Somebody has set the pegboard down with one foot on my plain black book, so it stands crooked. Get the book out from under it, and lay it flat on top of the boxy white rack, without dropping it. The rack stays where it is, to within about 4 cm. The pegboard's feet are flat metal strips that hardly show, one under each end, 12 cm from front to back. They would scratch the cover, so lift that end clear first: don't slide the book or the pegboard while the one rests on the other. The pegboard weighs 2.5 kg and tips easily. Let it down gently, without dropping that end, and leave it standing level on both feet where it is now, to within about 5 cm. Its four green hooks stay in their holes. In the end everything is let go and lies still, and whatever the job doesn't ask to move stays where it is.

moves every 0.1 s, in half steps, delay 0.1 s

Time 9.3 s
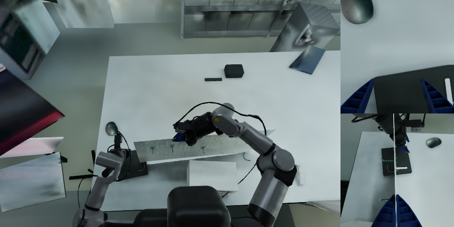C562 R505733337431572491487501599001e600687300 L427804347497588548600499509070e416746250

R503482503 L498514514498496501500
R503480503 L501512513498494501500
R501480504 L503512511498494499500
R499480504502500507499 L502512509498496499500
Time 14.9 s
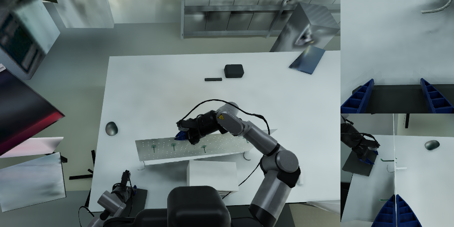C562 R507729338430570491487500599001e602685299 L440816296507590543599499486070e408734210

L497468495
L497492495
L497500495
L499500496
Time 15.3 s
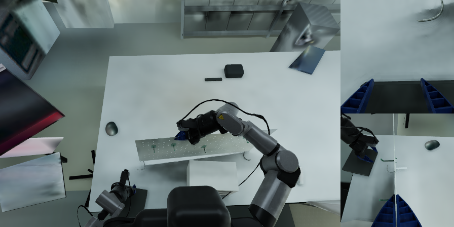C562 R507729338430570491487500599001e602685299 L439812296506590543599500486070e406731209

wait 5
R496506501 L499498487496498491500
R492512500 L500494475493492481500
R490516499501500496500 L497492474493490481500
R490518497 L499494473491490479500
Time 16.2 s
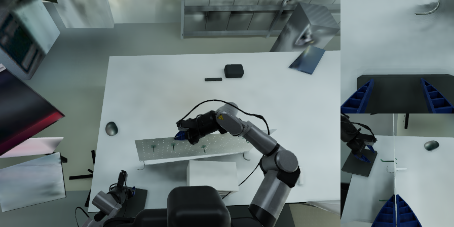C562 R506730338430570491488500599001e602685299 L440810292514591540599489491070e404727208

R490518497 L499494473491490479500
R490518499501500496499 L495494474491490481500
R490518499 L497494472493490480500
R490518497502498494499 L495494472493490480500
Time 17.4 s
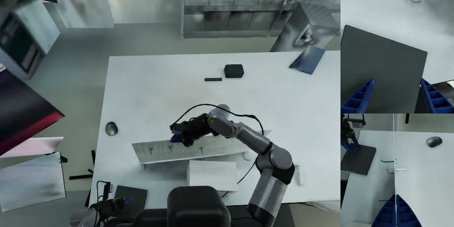C562 R502736337433573491488500599001e598686301 L441806275546580538582445515070e401709198

R498512499 L495498472503482482500
R499512502 L495500472502482484500
R501510502 L497500472504482485500
R501508502 L499498473509482484500
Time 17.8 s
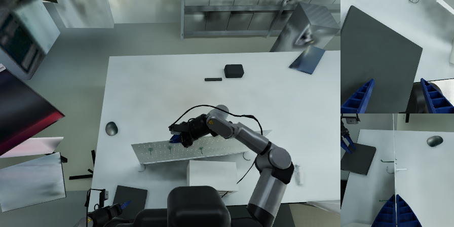C562 R501737337433574491487500599001e598687302 L441805270551573546573435522070e409711189

R502508501 L497500472509482484500
R502508501501500498540 L495500472508482486500
R502506501501500498540 L497500472510480486500
R509514498497500495529 L497500472510480486500
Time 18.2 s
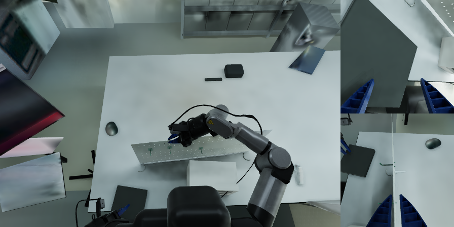C562 R500735338432573493488499599031e598686302 L441805264553563557562426525070e420715180

R509518496497500495509 L497502472510480484500
R505512497 L497502472510480484500
R503508497 L497502472508480486500
R504494499 L497500472510480486500
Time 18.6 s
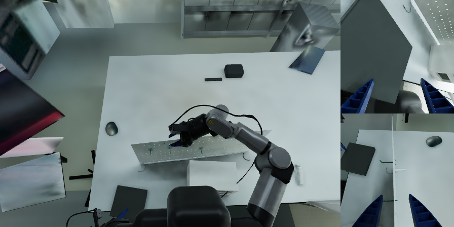C562 R501737338433574492488500599040e598686302 L441804258551552569550417526070e432719175

R506484500 L497500472510480486500
R508478502 L499502473510480486500
R509476505 L499502473510480484500
R509474505 L497504472510480484500
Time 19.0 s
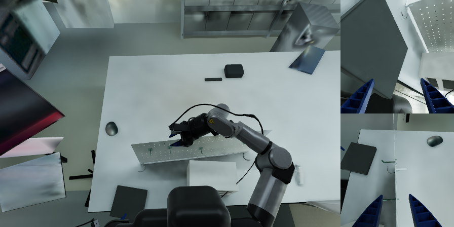C562 R502734337434574491487500599040e598685302 L441804252545541579537411526070e440723174

R507476504 L497504479509482488500
R507474504 L498510483507480488500
R508474502 L498514485508478486500
R507476504 L497516487506480487500
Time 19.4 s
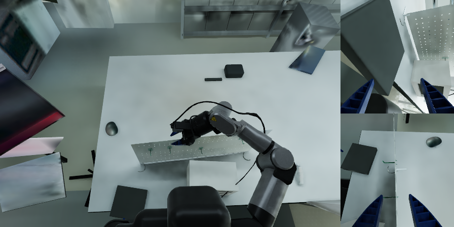C562 R504729337434574491487500599040e598683301 L441805248537532587524406524070e446727175

R507480504 L496518493505482491500
R505482503 L497518497504484493500e496510507
R506484502 L498518499502486494500e490506506
R506486502 L503518497500490494500
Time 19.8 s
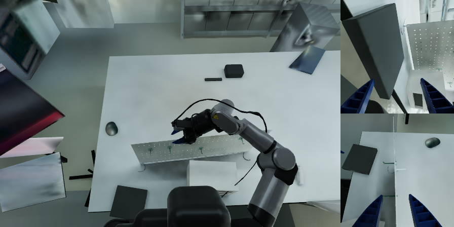C562 R505726338433574491487500599040e599682301 L439808246528528592516404524070e448731176

R506486502 L501516498500490494500
R503488503e501482498 L502510501501492496500
R501490502e501480498 L501510502501494496500
R505494503 L499510502501494496500e488504505
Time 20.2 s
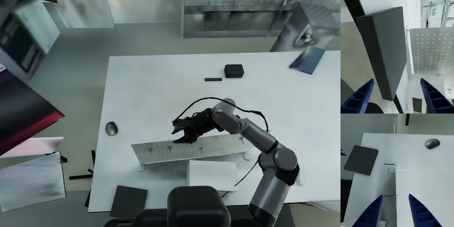C562 R505724338433574491487501599040e599680300 L439811246523527593511404525070e448732177

R503494503 L499510502501494498500e486502505
R503494503 L504514499499496498500
R504494501 L502512501499494498500
R502494501 L501510502501494498500
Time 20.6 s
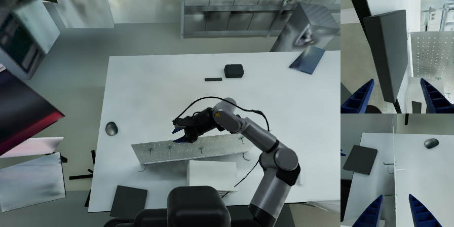C562 R505724338433574491488500599040e599679300 L439812246520526594509404525070e447733178

R504494501 L501510502501496498500
R504494501 L499510504501496498500e488504505
R504492501 L499508504501494498500e487502503
R501492502e499484498 L504512499499496496500
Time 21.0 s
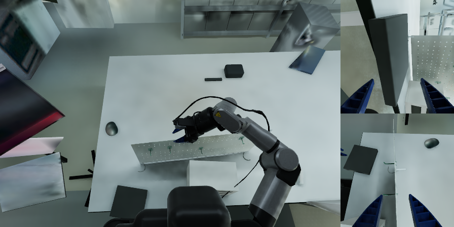C562 R506723338434574491488501599040e599678300 L438814246516526595507403525070e447734179

R501492502e499484498 L504512499499496498500
R505494503 L501510502499496498500
R503494503 L499510502501494498500
R503496503 L499508502
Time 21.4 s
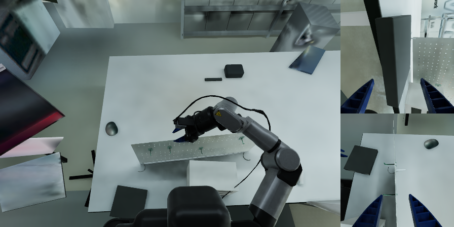C562 R506722338433574492488500599040e599676300 L438816246513526596504403526070e447735180

R502496501 L501504502e491500502
Le490496499
L504502501
L503502503
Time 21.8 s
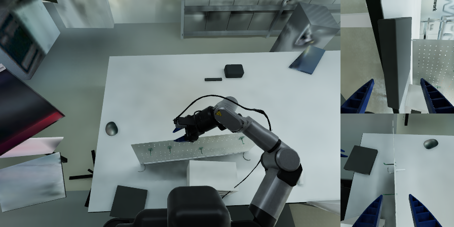C562 R506721338433574492488500599040e599676300 L438816246512525596504403525070e446735180

L503502503
hold
hold
L504508522
L507514543
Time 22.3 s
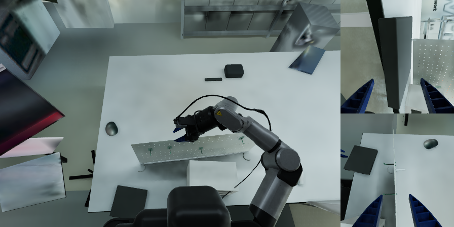C562 R506721338433574492488500599040e599676300 L439817247512526596504404526070e446736181

L511510553
L510510546
L508510539
L507508537
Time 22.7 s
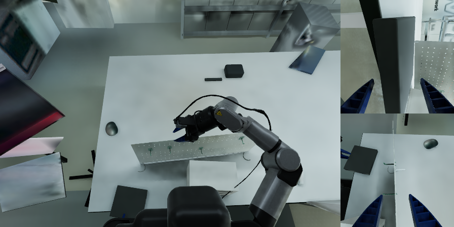C562 R506721338433574492488500599040e599676300 L440820257512526596504403526070e447738182

L505502520501500498460
L502500507501500498460
L502500501500500500460
L502498501500500500463
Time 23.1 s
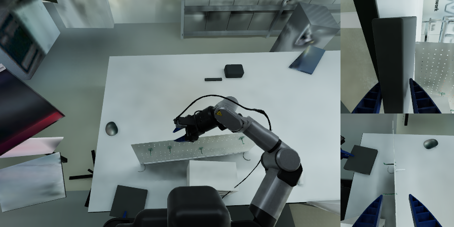C562 R506721338433574492488500599040e599676300 L440820259512526596503403526034e447739183

L502498501500500500467e492496498
L501500498500500500467
L501500498500502500467
L500478500506502500490
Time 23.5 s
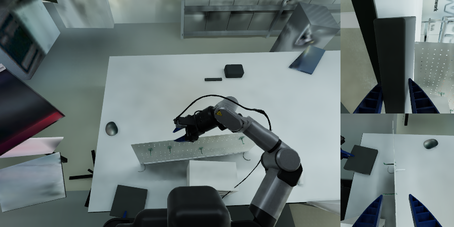C562 R506721338433574492488500599040e599676300 L441820259513526596503403525034e446738183

L499456504513502499490
L499434512518506496468
L497424518518508496471
L498410524519512497473
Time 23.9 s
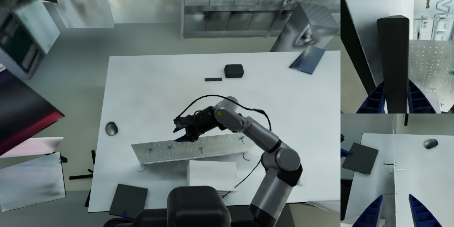C562 R506721338433574492488500599040e599676300 L441809261517517597502401516028e444735181

L498400531522516496473
L497396532522516496473
L500398531522516496490
L501438519513510497490
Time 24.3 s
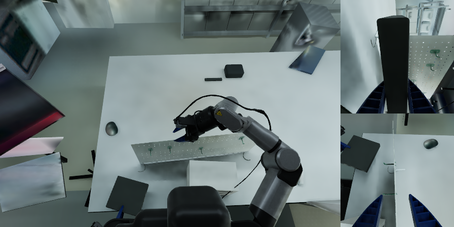C562 R506721338433574492488500599040e599676300 L441790267528503596500400503028e439730178

L500476506504502499490
L500494500
L499494502
L499494502
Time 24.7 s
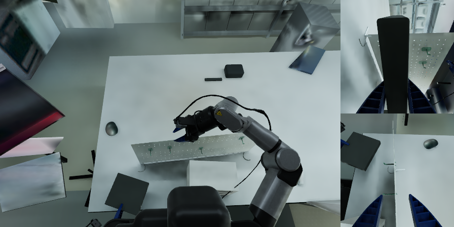C562 R506721338433574492488500599040e599676300 L441788268530502596501400502028e437728178

L499494502
L501494502
L501496502
hold
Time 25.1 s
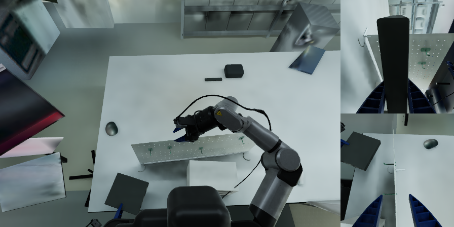C562 R506721338433574492488500599040e599676300 L441787268529501596500400501028e437728178

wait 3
L507496504502504499490e499504504
L528492518504510493490e497512510
L557484536506520487490e496520515
L584474550509532484490e496530524
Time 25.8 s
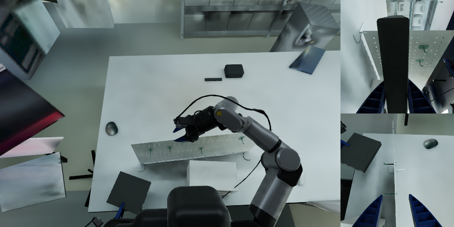C562 R506721338433574492488500599040e599676300 L447786271537497593495400499028e436731180

L603464557510540484490e496538530
L617456556510544484490e495542536
L629452553508548486490e494544544
L630452547507552489490e495546550
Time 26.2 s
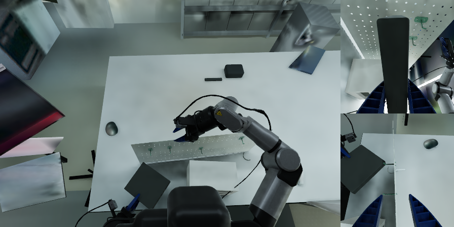C562 R506721338433574492488500599040e599676300 L471778282564487576482402498028e435738187

L628450541507552496490e495548557
L619452534508550502490e497546559
L608456529506546508490e498542560
L595462525507538512490e498538560
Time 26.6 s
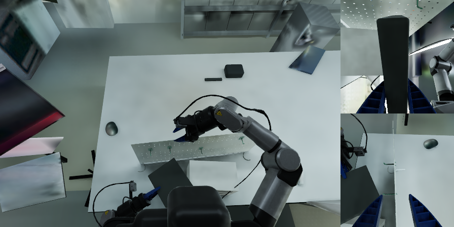C562 R506721338433574492488500599040e599676300 L496769288587486547483402502028e434747198

L583468524506530516490e499532556
L568472523506524516490e502528554
L553474525506518516490e501522550
L541478524505512514490e501518542
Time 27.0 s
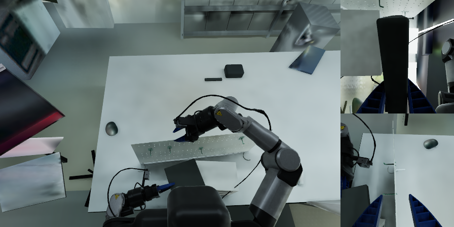C562 R506721338433574492488500599040e599676300 L510765291596496528495400502028e434753208

L530482520506508510490e502512532
L517488513503504505490e503508519
L506492508e502504507
L501496504
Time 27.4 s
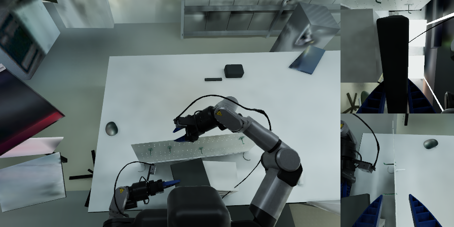C562 R506721338433574492488500599040e599676300 L514763293597501524501400500028e434755214

L501498504
L501498504
L499498504
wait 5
L523514508
L543528516
L555534517
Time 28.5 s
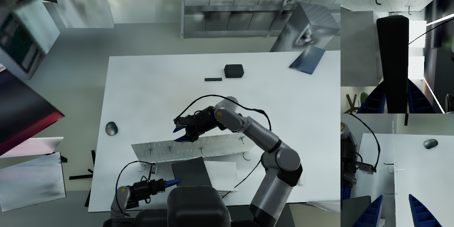C562 R506721338433574492488500599040e599676300 L518765296597500525500400500028e436756216

L555534517500504500490
L533524509e501506527
L510514503e486498515
L499512498
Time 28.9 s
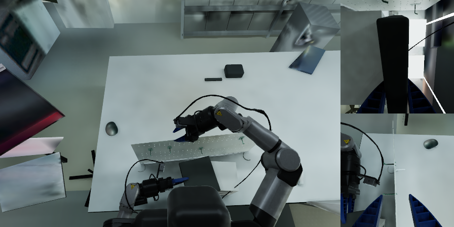C562 R506721338433574492488500599040e599676300 L525770298597500524500400500028e440758220

L501510498
L501504498500500500529
L501504498500500500529
L501504496500500500524
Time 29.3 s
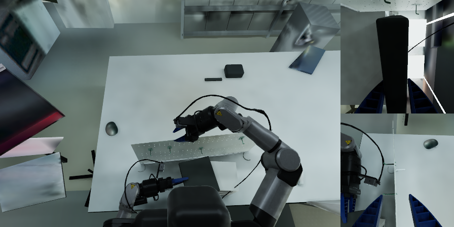C562 R506721338433574492488500599040e599676300 L525770298597499524499400500050e439758221

L499508498499500502506
L499508498e489498501
L499506498
L501504498
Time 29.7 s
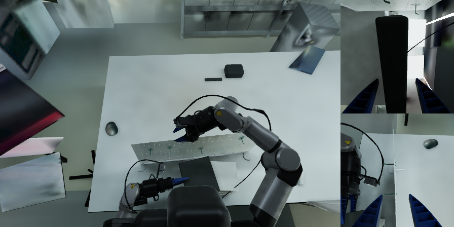C562 R506721338433574492488500599040e599676300 L525771298597500523500400500056e438758221

L479502494
L461502492
L457502491
L467500491
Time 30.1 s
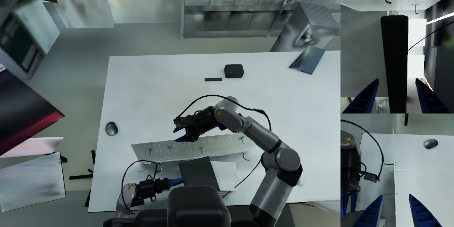C562 R506721338433574492488500599040e599676300 L520771297597500523500400500056e436757219

L483500495
L479486494
L467470491
L474480495
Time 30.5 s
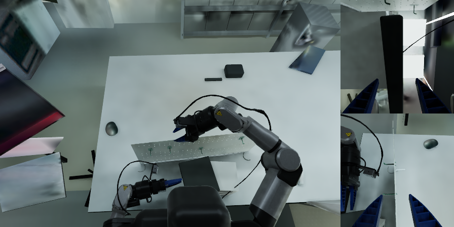C562 R506721338433574492488500599040e599676300 L515768295597500524500400500056e433755218

L492494498
hold
hold
hold
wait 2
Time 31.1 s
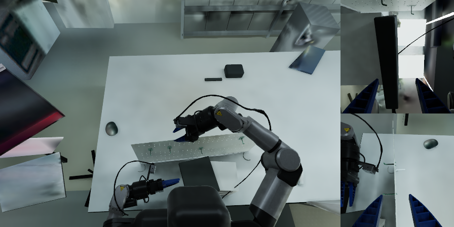C562 R506721338433574492488500599040e599676300 L514767295597500523500400500056e431755217

hold
hold
hold
hold
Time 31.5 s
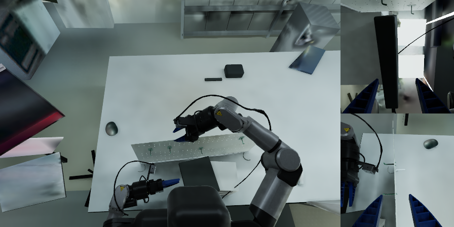C562 R506721338433574492488500599040e599676300 L514767295597500523500400500056e431754217

hold
hold
hold
hold
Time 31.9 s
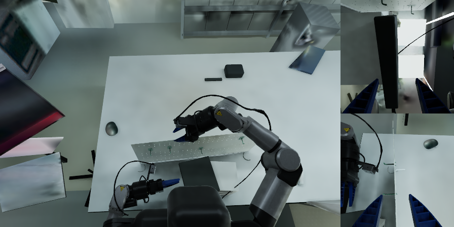C562 R506721338433574492488500599040e599676300 L514767295597500523500400500056e431754217

hold
hold
hold
hold
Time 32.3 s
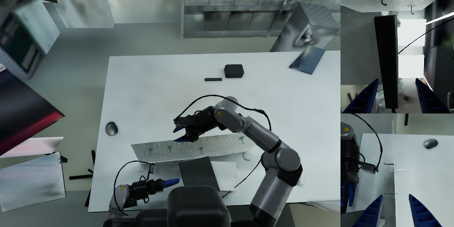C562 R506721338433574492488500599040e599676300 L514767295597500523500400500056e431754217

done
